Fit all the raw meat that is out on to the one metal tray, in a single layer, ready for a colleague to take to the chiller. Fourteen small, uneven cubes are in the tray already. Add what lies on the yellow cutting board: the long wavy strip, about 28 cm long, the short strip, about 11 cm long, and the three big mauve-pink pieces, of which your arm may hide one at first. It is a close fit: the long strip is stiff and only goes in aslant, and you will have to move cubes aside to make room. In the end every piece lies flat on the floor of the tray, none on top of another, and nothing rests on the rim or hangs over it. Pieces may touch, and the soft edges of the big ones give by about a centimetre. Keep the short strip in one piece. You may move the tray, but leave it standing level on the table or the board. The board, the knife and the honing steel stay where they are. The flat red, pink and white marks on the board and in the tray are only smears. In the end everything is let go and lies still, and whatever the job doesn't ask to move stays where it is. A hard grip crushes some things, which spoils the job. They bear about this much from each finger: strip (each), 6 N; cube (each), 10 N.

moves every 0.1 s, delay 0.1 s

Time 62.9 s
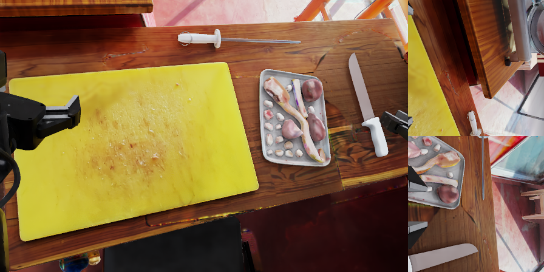C569 R644634310480566573598508520038e673560195 L461629306518558579598499479107e466617188

hold
hold
hold
hold
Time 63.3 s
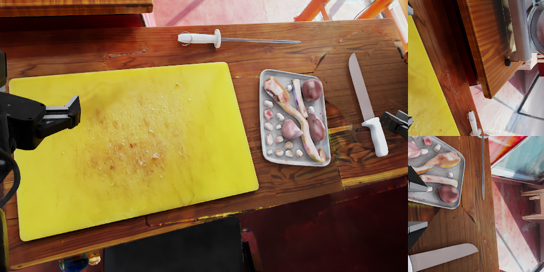C569 R644634310480566573598508520038e673560195 L461629306518558579598499479107e466617188

hold
hold
hold
hold
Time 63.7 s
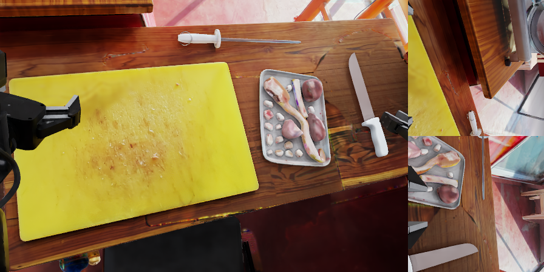C569 R644634310480566573598508520038e673560195 L461629306518558579598499479107e466617188

hold
hold
hold
hold
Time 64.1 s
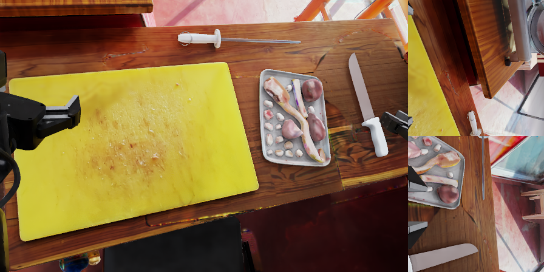C569 R644634310480566573598508520038e673560195 L461629306518558579598499479107e466617188

done
